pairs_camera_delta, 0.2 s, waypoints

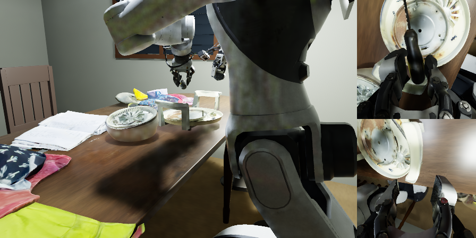R 187 -212 1364, -35 94 2, 50 17 85, 56. L 21 -153 1124, 7 69 72, 99 3 -12, 26. Camera 332, 0 -97 -25

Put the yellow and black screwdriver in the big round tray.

R: position x=+0 y=+0 z=+0 grip=-1 | L: position x=+14 y=-2 z=+64 rotation rx=+1.6 ry=+0.5 rz=+0.1 grip=-26
